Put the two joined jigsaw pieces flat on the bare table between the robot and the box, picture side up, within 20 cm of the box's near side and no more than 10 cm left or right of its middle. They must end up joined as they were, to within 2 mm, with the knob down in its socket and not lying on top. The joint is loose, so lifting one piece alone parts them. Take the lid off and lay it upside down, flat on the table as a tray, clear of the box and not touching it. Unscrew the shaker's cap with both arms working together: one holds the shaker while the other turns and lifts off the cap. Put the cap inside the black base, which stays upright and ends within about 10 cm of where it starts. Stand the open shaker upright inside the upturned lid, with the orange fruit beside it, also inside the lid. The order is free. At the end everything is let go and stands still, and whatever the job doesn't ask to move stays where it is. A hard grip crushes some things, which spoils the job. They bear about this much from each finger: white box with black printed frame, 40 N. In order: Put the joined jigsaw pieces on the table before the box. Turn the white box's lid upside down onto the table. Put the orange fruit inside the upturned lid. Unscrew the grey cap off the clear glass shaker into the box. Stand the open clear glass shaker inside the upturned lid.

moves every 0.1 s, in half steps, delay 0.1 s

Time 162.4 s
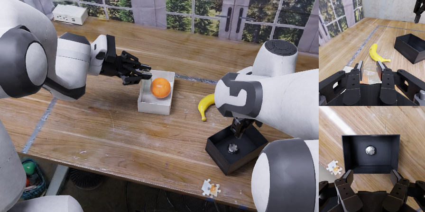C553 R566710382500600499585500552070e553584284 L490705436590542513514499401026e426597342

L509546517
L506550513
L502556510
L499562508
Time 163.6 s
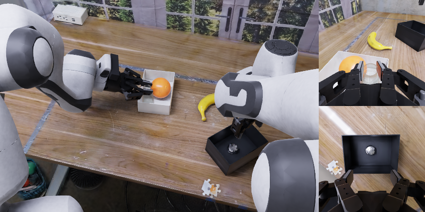C553 R566710382500600499585500552070e553584284 L490725435590542511512499401026e424607354

L498508511502496502532
L498504511500496502532
L498504509500496502531
L497506507500496502522
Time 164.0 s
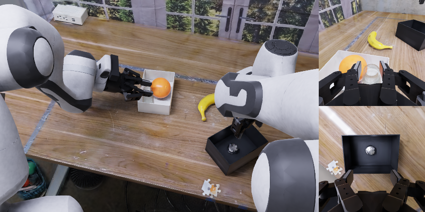C553 R566710382500600499585500552070e553584284 L490726435590541511512499401040e424608354

L499508504500496502513
L500508502
L500506500
hold
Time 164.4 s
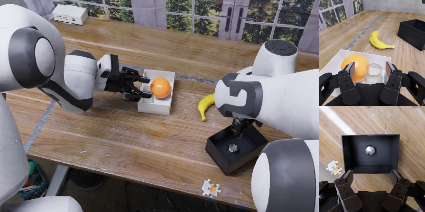C553 R566710382500600499585500552070e553584284 L490726436590542513514500401058e424608354

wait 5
L495484497
L489470498
L479448496
L468430494
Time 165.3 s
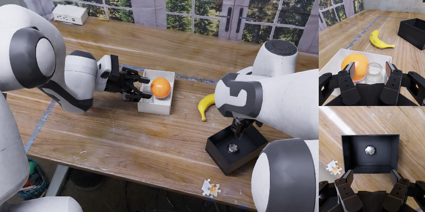C553 R566710382500600499585500552070e553584284 L490726437590542513514500401058e424607354

L451404487498500500507
L434386475496502499507
L424374465494502501511
L419370460494504501505
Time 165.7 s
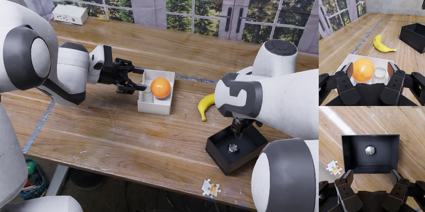C553 R566710382500600499585500552070e553584284 L484716439590542515515502401066e424603349

L442404460494504501500
L466440459492504501500
L487472462492504501500
L498490466492504499500
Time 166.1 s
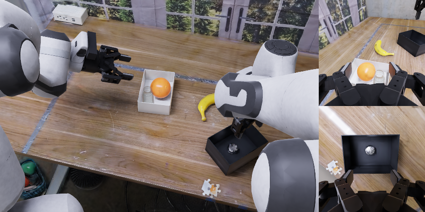C553 R566710382500600499585500552070e553584284 L475703438589542516516503401070e423596340

L498494470492504499500
L499492474492504499500
L496490478494502501500
L495490487
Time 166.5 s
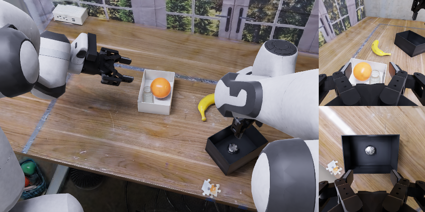C553 R566710382500600499585500552070e553584284 L476703435590542513515501401070e423595339

L497492492
L499494496
hold
hold
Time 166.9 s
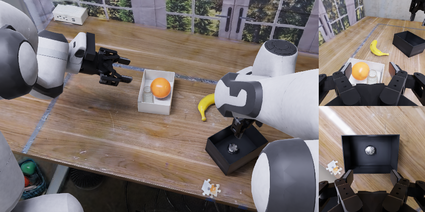C553 R566710382500600499585500552070e553584284 L475701434589543513515500401070e424594337

L502504502
L501504504
L499504504
L499504504
L499504504
L501504504
L501504504
L501504504
L501504504
L501504504
L501502504
L501502504
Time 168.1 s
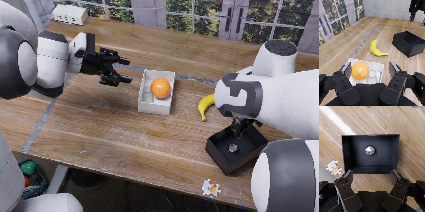C553 R566710382500600499585500552070e553584284 L475701434589543513514499401070e423594337

L501500504
L501500504
L499500504
L499500504
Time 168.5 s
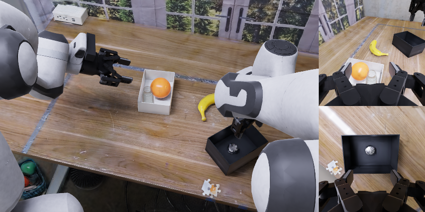C553 R566710382500600499585500552070e553584284 L475702434589543513514499401070e423594337

L499500504
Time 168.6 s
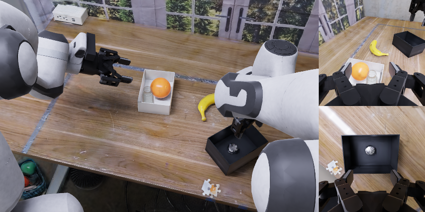C553 R566710382500600499585500552070e553584284 L475701434589543513514499401070e423594337

done
